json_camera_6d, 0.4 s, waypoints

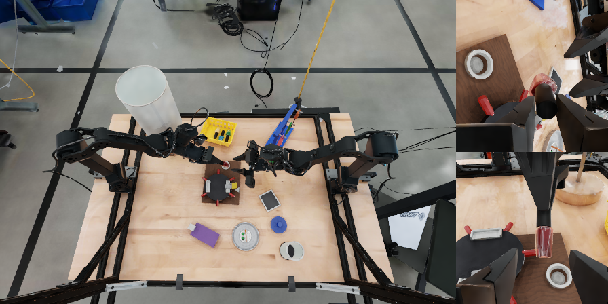R 28 51 868, -89 6 45, 14 -90 41, 39. L -45 38 872, 84 33 44, 49 -8 -87, 14. Camera 932, -1 -41 -91
{"right": {"position": [0.028, 0.051, 0.868], "rotation": [-0.428, -0.426, -0.797, 0.141, -0.903, 0.406], "gripper": 0.039}, "left": {"position": [-0.045, 0.038, 0.872], "rotation": [0.251, -0.941, 0.225, 0.487, -0.078, -0.870], "gripper": 0.014}}

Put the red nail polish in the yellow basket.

{"right": {"position": [0.009, 0.051, 0.878], "rotation": [-0.427, -0.426, -0.797, 0.140, -0.902, 0.407], "gripper": 0.040}, "left": {"position": [-0.045, 0.038, 0.872], "rotation": [0.251, -0.941, 0.225, 0.487, -0.078, -0.870], "gripper": 0.000}}
